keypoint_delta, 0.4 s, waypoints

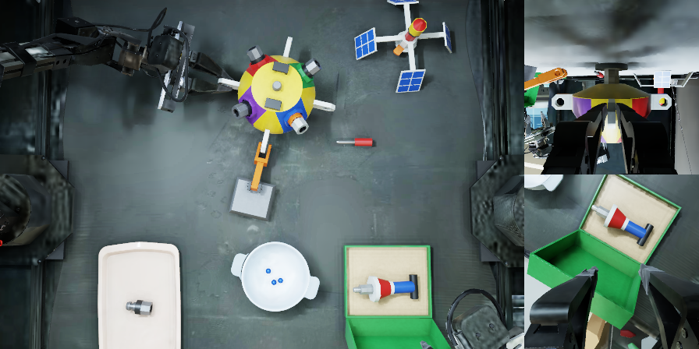R 253 731 -188, -32 91 26, 85 15 50, 40. L -75 844 228, 93 29 -22, 24 0 97, 8. Camera 907, -1 100 8, 100 1 0

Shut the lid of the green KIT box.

R436474414551519529577505479 L501500499498500492502500508
